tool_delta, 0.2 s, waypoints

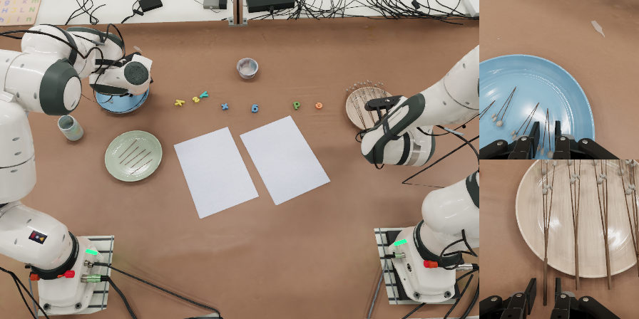R 450 1119 641, -5 94 33, 98 0 17, 26. L -410 1133 864, -29 82 49, 86 0 51, 22. Camera 1154, -1 90 44, 100 1 0

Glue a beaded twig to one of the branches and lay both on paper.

R502499498500500500501 L500498498500500500499
